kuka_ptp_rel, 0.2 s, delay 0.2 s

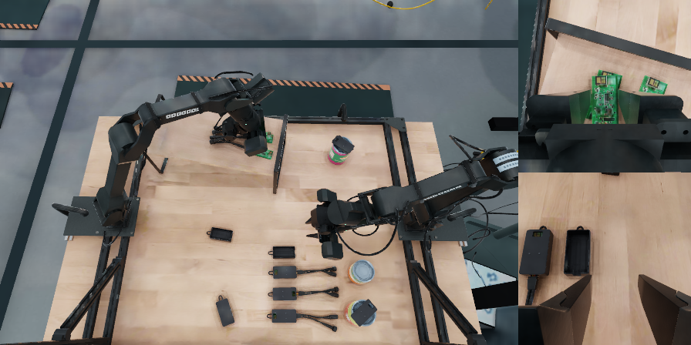R joints 12 78 38 -11 7 8, -48 -119 106, -1 64 -77, 100 1 0, 33. L joints 32 119 107 -54 11 -158, 226 14 160, 4 -43 -90, -99 -11 1, 31. Camera -301 31 1027, 42 0 -91, 1 -100 1

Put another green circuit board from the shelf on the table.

R: GRIP(32.1)
L: PTP_REL {A1 0.00, A2 -0.08, A3 0.62, A4 -0.51, A5 0.00, A6 0.00}
L: GRIP(0.0)
